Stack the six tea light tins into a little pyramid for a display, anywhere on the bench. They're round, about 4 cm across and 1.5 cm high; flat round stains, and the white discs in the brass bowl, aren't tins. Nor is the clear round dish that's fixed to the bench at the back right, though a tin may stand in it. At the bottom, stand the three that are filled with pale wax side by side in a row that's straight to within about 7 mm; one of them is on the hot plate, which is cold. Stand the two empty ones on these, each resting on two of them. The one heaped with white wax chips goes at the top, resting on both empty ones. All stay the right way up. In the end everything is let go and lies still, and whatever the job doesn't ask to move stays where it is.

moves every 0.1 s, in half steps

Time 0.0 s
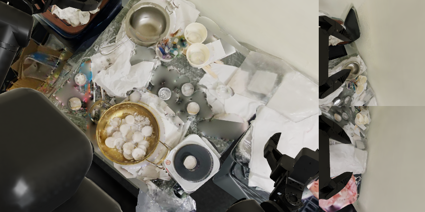C578 R586787294534558574591501458094e494749203 L456788401566559547558500418095e385750293

R474508495497498501500 L491508471499500502500
R447516489 L484516445499502504500
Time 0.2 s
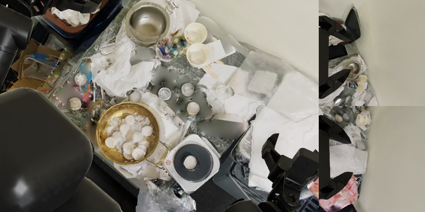C578 R583788293533558574591501459094e492749202 L455789398566559546557500418095e384750291

R445518488496498500500 L485520443e453490466
R447518489493496502495e491486448 L485520443496502505500e444484473
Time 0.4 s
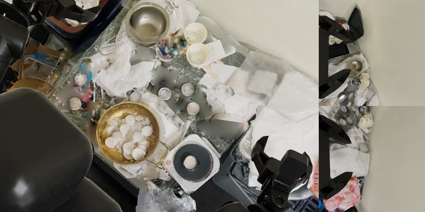C578 R577790292532560573591501459094e489748198 L453790393565560546557500418095e379749287

R442516489492496504495e501482439 L480522433495504509500
R438522484490494503495 L483522430495504509500
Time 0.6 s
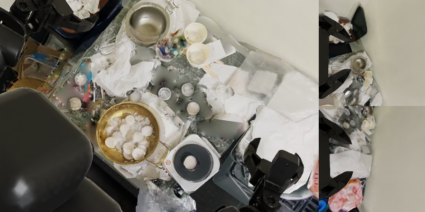C578 R571791290531562572592500460091e489746193 L451792386564563544556501417095e375747284

R434520488492494504494 L482522434495504509500e450478469
R435520485490494503500 L481522431495504509500e441474474
